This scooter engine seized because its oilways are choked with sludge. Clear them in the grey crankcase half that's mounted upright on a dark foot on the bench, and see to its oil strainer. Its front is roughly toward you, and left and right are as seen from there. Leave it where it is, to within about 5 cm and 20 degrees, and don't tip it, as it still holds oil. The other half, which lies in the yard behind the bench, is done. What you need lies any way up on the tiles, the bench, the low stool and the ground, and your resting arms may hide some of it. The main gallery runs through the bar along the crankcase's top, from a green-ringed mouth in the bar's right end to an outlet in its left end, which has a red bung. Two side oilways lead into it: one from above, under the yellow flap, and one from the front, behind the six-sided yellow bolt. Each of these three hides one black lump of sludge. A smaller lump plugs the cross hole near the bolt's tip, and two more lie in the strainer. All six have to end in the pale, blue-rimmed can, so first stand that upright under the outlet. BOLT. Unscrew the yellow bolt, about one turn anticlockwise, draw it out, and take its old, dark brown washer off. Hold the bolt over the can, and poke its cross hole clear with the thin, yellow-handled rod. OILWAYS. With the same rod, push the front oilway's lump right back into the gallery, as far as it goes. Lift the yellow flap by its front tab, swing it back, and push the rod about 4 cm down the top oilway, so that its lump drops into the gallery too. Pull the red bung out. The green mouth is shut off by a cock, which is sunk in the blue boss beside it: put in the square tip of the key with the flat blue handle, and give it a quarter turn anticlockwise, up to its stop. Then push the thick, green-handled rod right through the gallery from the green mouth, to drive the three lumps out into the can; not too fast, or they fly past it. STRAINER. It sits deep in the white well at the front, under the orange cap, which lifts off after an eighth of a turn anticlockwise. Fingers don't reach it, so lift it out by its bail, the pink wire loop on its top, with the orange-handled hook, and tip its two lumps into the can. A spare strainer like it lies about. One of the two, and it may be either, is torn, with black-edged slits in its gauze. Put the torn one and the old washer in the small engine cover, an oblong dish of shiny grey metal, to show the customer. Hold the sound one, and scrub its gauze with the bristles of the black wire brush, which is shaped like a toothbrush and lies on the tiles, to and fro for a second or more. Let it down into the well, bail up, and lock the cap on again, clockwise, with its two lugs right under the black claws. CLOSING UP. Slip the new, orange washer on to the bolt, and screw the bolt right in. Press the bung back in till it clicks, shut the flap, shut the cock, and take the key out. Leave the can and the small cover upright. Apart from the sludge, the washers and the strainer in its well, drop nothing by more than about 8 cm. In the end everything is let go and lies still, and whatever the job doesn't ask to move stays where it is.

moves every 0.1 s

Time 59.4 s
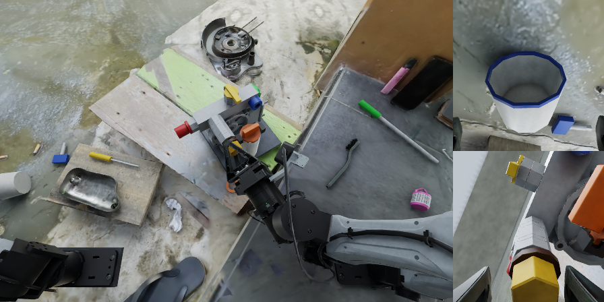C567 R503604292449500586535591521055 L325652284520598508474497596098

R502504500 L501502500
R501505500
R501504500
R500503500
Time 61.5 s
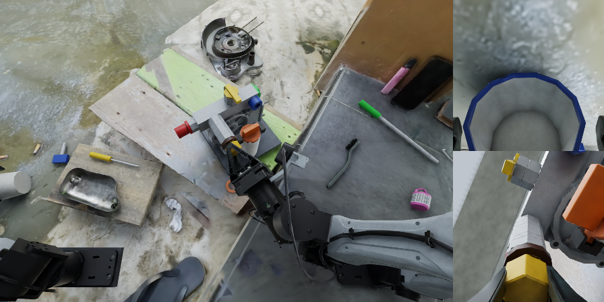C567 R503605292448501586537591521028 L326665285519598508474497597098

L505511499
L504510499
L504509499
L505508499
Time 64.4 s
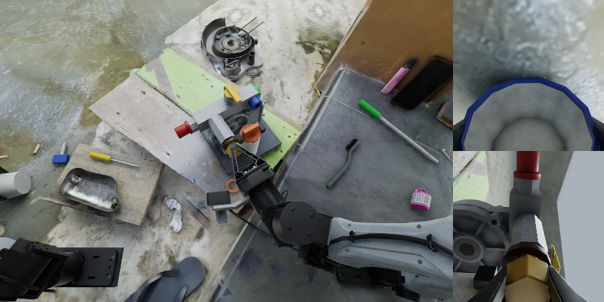C567 R504605291450502586482402492028 L327668285521598506474499597080

R500499498519498468490
R500499497510498484490
R501499496506498492490
R502499495503498496490
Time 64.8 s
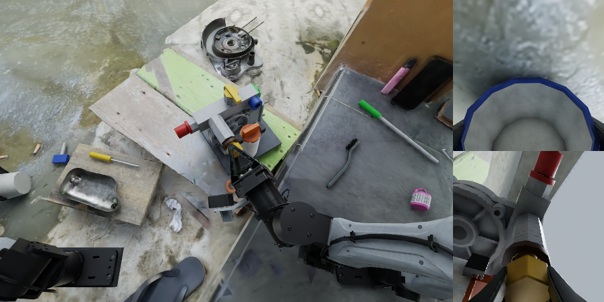C567 R504605291450502586463409481028 L328668285521598506474500597080

R503499494
R504499495
R503499496
R502499496
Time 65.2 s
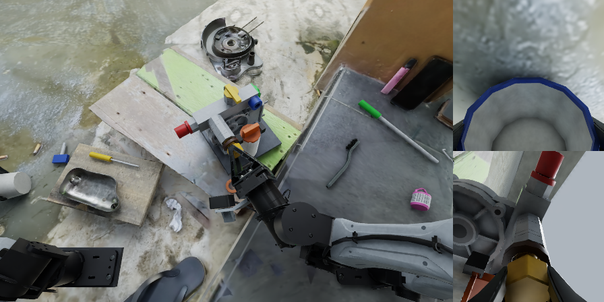C567 R504605291449502586462410480028 L328668285521598506474500597080

R502499497
R502499497
R502499497
R502499498
hold
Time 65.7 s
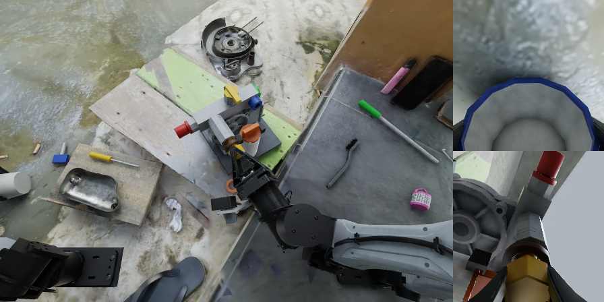C567 R505606290449502586461410479028 L328668285521598506474500597080

hold
R499497500
R499497500
R499497500
R499497500
R499497500
R499498500
R499497501
R499498501
R500498501
R500498501
R500498501
R500498501
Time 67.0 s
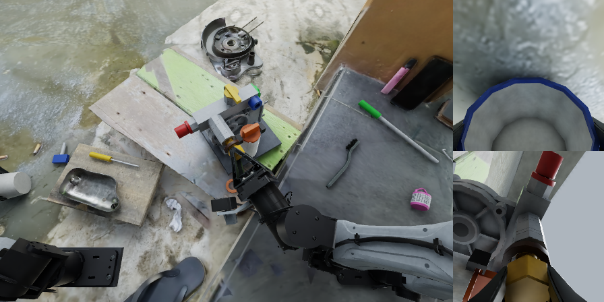C567 R505605290448502586462410479028 L327668285521598506474500597080

hold
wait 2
L502492500500500499490
L505484498499501498490
L507463501501502499490
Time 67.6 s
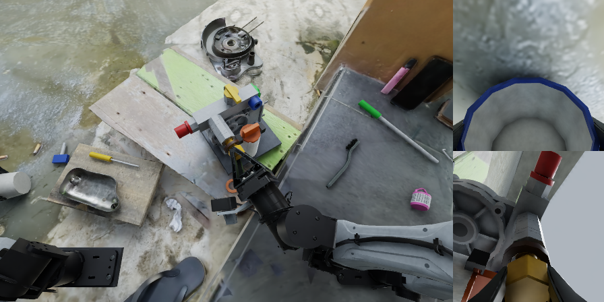C567 R505605290448502586462410479028 L328667285522597505474500597080

L508444504504504501490
L517430514512512506490
L527425523520520510490
L548437528525528510490
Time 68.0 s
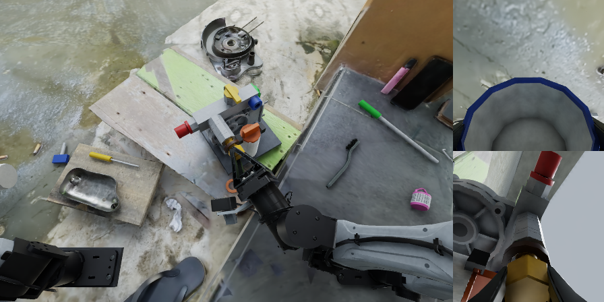C567 R505605290448502586462410479028 L333649287516598513485489598080

L557452533528533511490
L561463533529535511490
L560465533530536512490
L557465531532536513490
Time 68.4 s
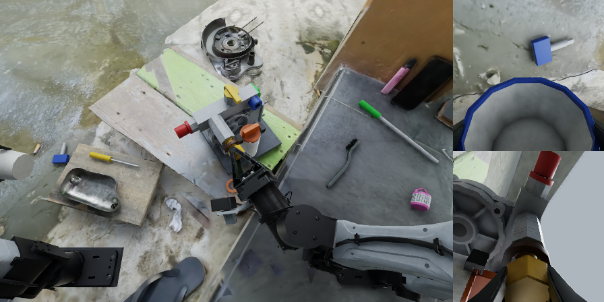C567 R505605290448502586462410479028 L351638293516594529515469594080

L556465530534536514490
L556469527534537514490
L557471526534537514490
L557474524535537514490
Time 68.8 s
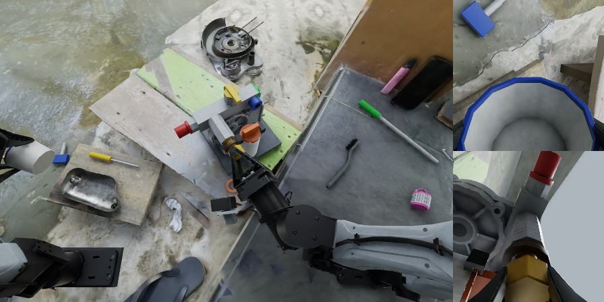C567 R505605290448502586462410479028 L373630299521585548552448568080

L558475522536537513490
L558476520536537513490
L559476520537537513490
L559476519537537514490
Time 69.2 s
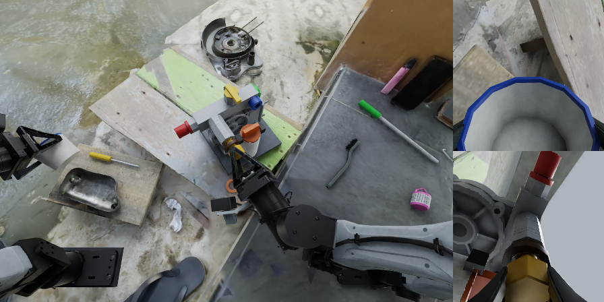C567 R505605290448502586462410479028 L392627301533573560575441529080

L559475518538537514490
L559474518538537514490
L559474518539536513490
L561475517540536513490
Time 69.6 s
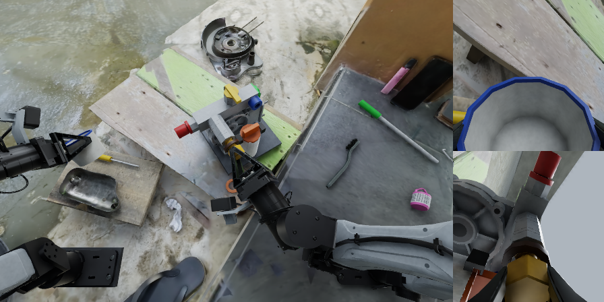C567 R505605290448502586462410479028 L411624304549560563584449484080

L562476516541535513490
L565478515542535513490
L567479514543534512490
L570483511542532511490
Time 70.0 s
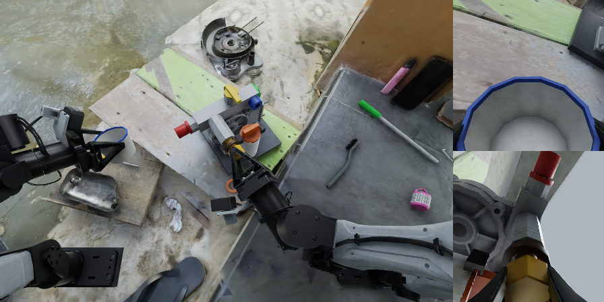C567 R505605290448502586462410479028 L433624305565549558575468442080

L572487509541531509490
L571491507538527507490
L568492508537522505490
L559491507531514500490
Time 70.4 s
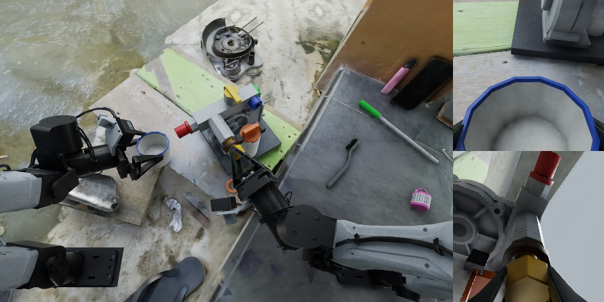C567 R505605290448502586462410479028 L457630302579543543553487416080

L551490505526507496490
L541489503520502493490
L536492500514500492490
L525497498509499493490
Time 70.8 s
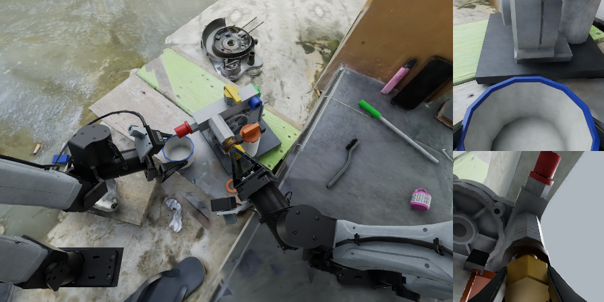C567 R505605290448502586462410479028 L471632302583535542546498411080

L517502497505498495490
L508503497503498497490
L503503496
L500502496
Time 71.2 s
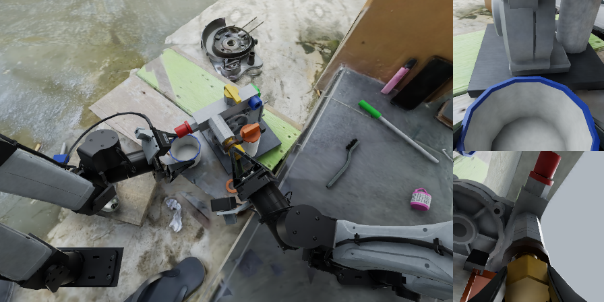C567 R505605290448502586462410479028 L474632302584531544547499412080

L499502495
L499502495
L499503495
L499502496500500500519
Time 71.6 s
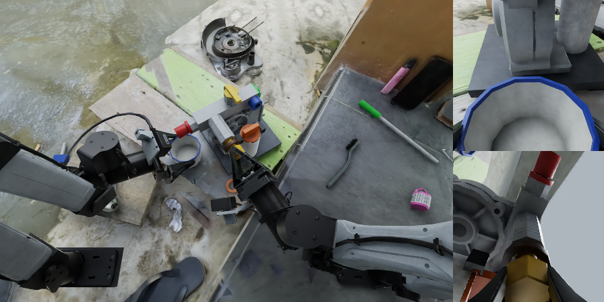C567 R505605290448502586462410479028 L474632302584531545547500412080

L499502496499500500519
L500502496499501500518
L501499499
L501497502
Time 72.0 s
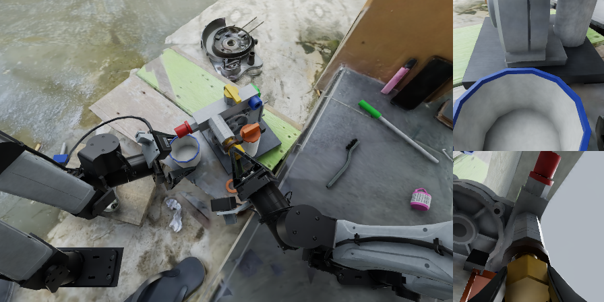C567 R505605290448502586462410479028 L474634300583533544547499412098

L501496502
L501495502
L501495502
L501495502
L501495502
L501496502
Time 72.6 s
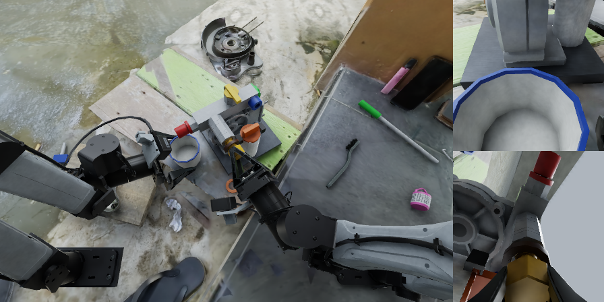C567 R505605290448502586462410479028 L474634300584532544547499412098

L501496503
L501497502
L501498502
hold
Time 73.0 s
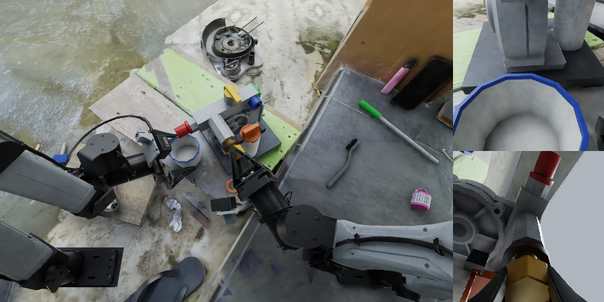C567 R505605290448502586462410479028 L474633301584531544546499411098

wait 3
L496500499
L492500497499501501500
L484499492498502501500
L478499486497502501500
L471501478494504502500
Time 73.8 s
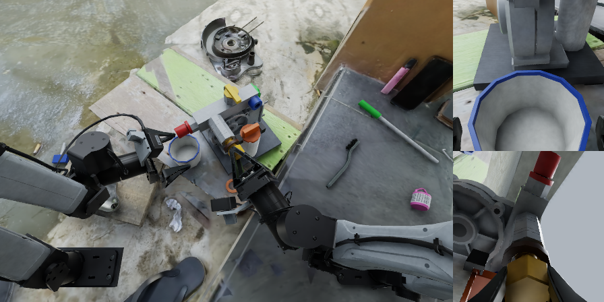C567 R505605290448502586462410479028 L469631300584530544547499412098

L469504473492505503500
L460500481488502502500
L455498489485500501500
L451504495473490500500
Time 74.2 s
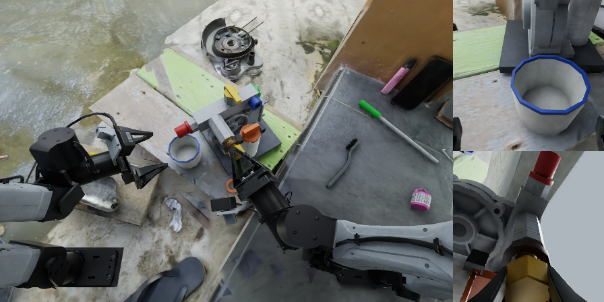C567 R505605290448502586462410479028 L457627300583532546550496413098

L454512496463483498500
L461520493455479496500
L464525490451476495500
L466525490450474495500
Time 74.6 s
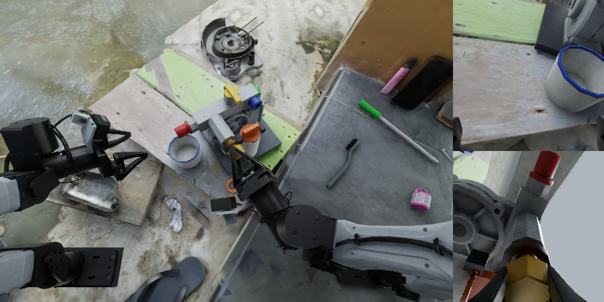C567 R505605290448502586462410479028 L443626303574543551565471430098

L465524490451472495500
L464522491451471496460
L464521490451470496460
L464522489450470496460
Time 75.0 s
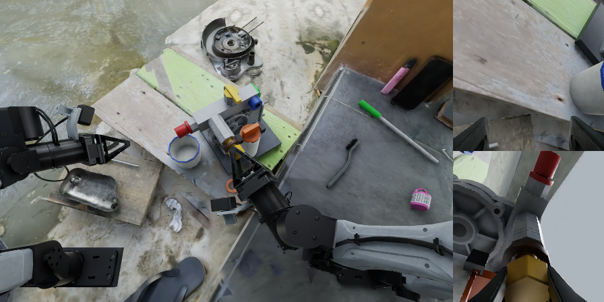C567 R505605290448502586462410479028 L431629306561562549578444473054

L464523487449470495478
L465523485449470495487
L466520483449470495500
L467518481450471495500
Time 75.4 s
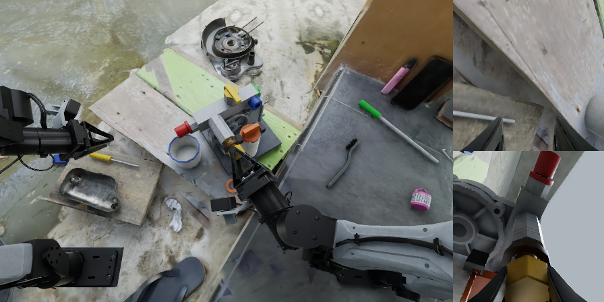C567 R505605290448502586462410479028 L420633308553576538577438516037

L468517480449471495500
L469516478448471494500
L471513476447471494500
L472511475447471494500
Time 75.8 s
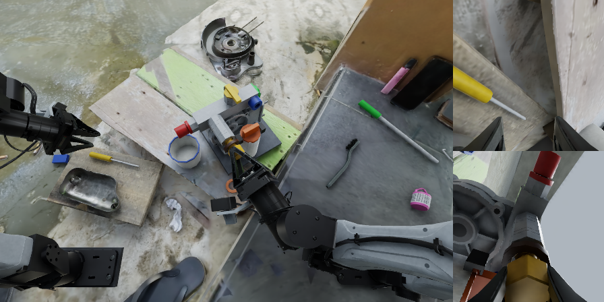C567 R505605290448502586462410479028 L408637311549585520562450560037

L473508474447471493500
L474508478450472493500
L474508481453473494500
L481505481461479494500
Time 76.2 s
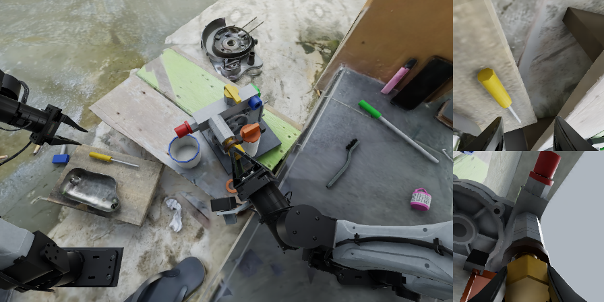C567 R505605290448502586462410479028 L395641315551586500536478591037

L488503479467484495500
L498498474475490495500
L504496474480495496500
L507495474484497496500
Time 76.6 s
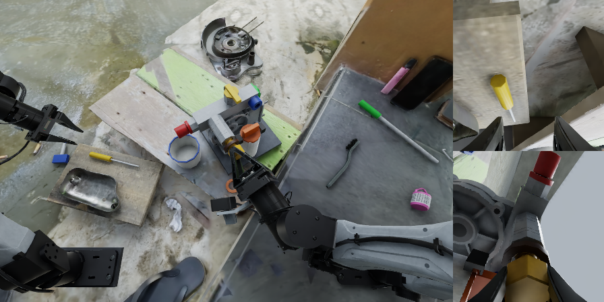C567 R505605290448502586462410479028 L392643315553585494526490596037

L506496477486499496500
L506497478487499497500
L506497479488500497500
L505497480489500497500
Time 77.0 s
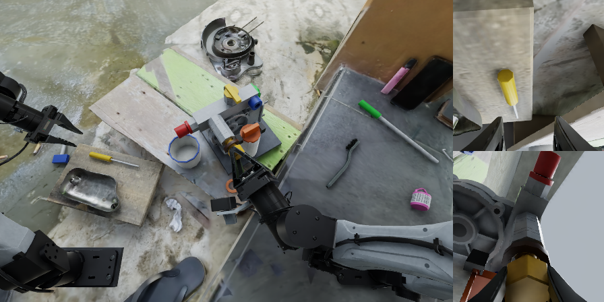C567 R505605290448502586462410479028 L392642314553584492525494597037

L505497483491500497500
L504497488493500497500
L503497492496500498500
L502498496
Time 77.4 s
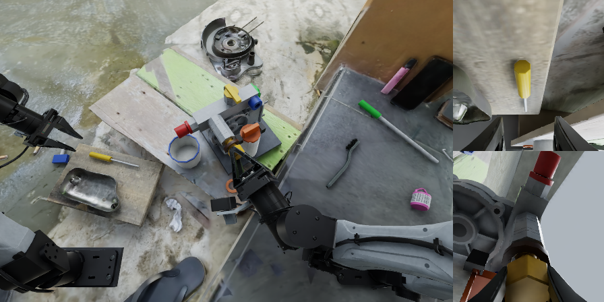C567 R505605290448502586462410479028 L393642310556582485525501597037

hold
hold
hold
hold
L503509503503500501500
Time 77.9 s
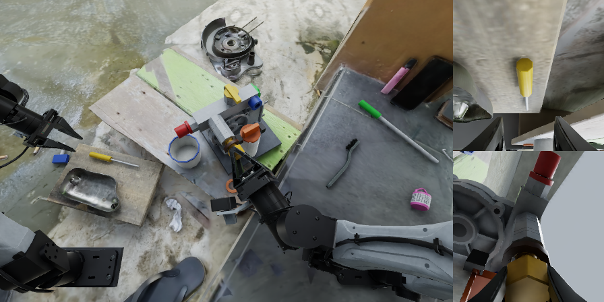C567 R505605290448502586462410479028 L394642309556582485525501597037

L507518504505499502500
L513525501504500502500
L516526500504500501500
L516522503504501501500
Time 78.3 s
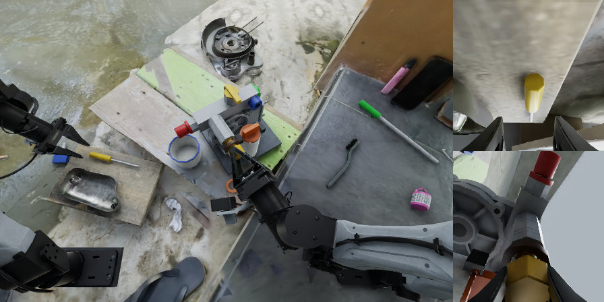C567 R505605290448502586462410479028 L396648306555582484524503597037

L515518504504500501500
L512515505504500500500
L511513504503500500500
L510511504503500499500
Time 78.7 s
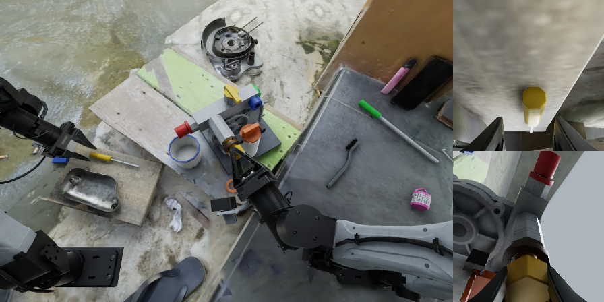C567 R505605290448502586462410479028 L399652306555582485525502597037

L511511502
L512512501
L512512501
L510511502501500499500
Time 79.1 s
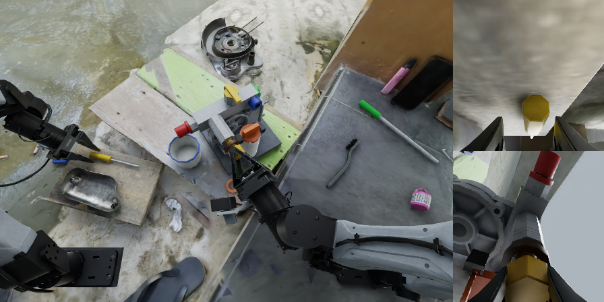C567 R505605290448502586462410479028 L400654305555582485525502597037

L509510502
L507508502
L507506501
L507505502
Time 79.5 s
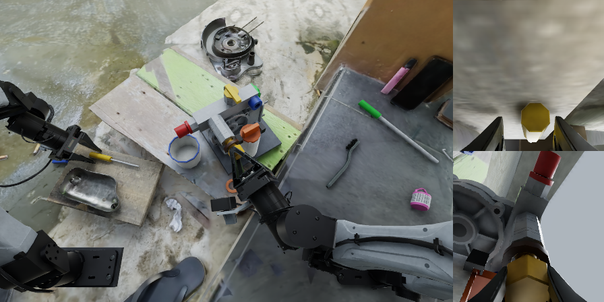C567 R505605290448502586462410479028 L401655305554583485524502597037

L507504502
L507504502
L507504501
L506503501
